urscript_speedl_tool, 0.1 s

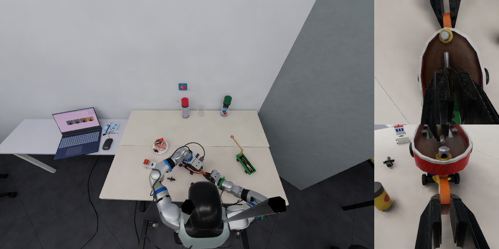R 89 956 340, -78 30 55, 58 1 82, 10. L 32 899 379, 42 90 -6, -62 24 -75, 9. Camera 1008, -2 78 63, 100 3 0

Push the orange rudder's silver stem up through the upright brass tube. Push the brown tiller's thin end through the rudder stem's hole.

speedl(in_tool([0.004, -0.005, 0.000, 0.00, 0.00, 0.00]), a=5) # right
rq_move(255) # right
speedl(in_tool([0.000, 0.000, 0.000, 0.00, 0.00, 0.00]), a=5) # left
rq_move(255) # left
